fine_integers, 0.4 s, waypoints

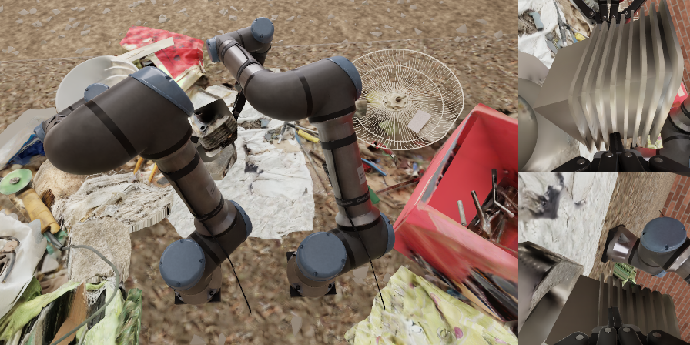R 497 42 170, -87 35 -33, -43 -25 87, 0. L 419 175 173, -15 -93 -35, -43 -25 87, 0. Camera -188 -23 984, 50 -1 -87, -6 -100 -2
49655,4223,16994,16053,-15820,-14771,0,41873,17505,17296,18526,-5264,1510,23

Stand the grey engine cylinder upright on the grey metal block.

50068,7571,17054,15065,-15051,-14427,0,41937,19686,17276,17960,-4023,1187,0
